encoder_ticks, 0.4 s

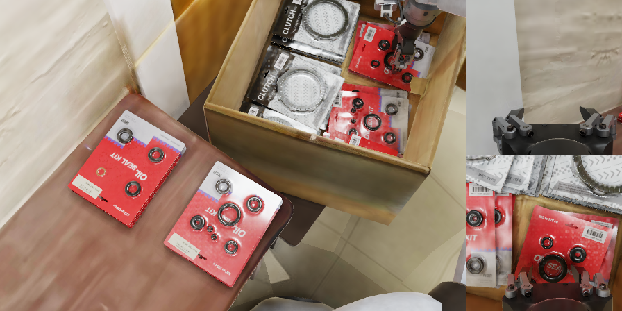R joints -138 -33 44 58 64 -12 -46, 407 -640 -148, 0 -6 -100, 73 -68 4, 63. L joints 99 -63 -73 -134 -41 34 21, 421 341 152, 94 -23 -27, -24 -97 1, 90. Camera 148 32 857, 28 -22 -94, -61 -79 0
479,1668,2543,2706,2777,1906,1526,63,3178,1334,1221,518,1585,2437,2283,90

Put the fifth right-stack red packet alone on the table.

476,1667,2544,2705,2778,1907,1527,61,3178,1334,1221,518,1585,2437,2283,90
